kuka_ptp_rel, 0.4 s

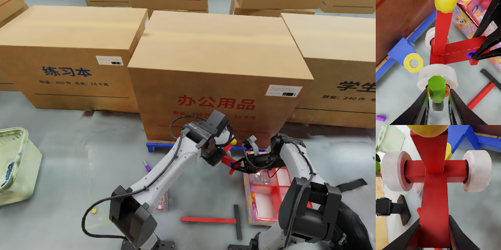R joints -13 97 71 -74 -55 -48, 293 -126 166, 9 82 -56, 53 -52 -67, 28. L joints -35 93 95 -68 4 9, 299 -28 233, 29 -29 -91, -71 -70 0, 26. Camera -57 55 863, 62 2 -79, 5 -100 1

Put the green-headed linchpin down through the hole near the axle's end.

R: GRIP(0.0)
L: PTP_REL {A1 -0.38, A2 1.88, A3 5.21, A4 -6.92, A5 -0.38, A6 0.01}
L: GRIP(25.9)
